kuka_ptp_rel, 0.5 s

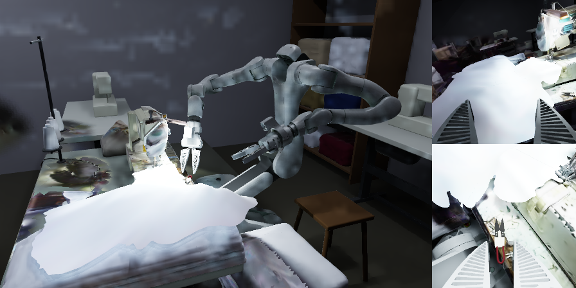R joints -25 -50 -69 -114 74 -67 -4, 499 -24 46, 24 40 -88, 86 -52 0, 44. L joints 161 24 -15 -168 -12 26 17, 362 266 202, 93 3 -36, -7 -96 -26, 119. Camera 858 1365 705, -32 -88 -34, -94 34 0

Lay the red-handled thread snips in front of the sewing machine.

R: PTP_REL {A1 2.89, A2 0.31, A3 -4.55, A4 1.42, A5 1.11, A6 3.29, A7 -0.38}
R: GRIP(45.0)
